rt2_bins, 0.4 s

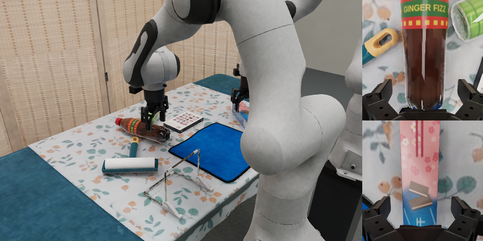R 439 -263 63, 0 0 -100, -56 -83 0, 78. L 599 104 70, -1 0 -100, 25 -97 0, 85. Camera -227 788 662, 63 -62 -47, -71 -71 0

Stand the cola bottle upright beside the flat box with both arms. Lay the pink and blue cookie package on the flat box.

0 128 128 104 129 129 128 155 128 129 103 128 128 128 132
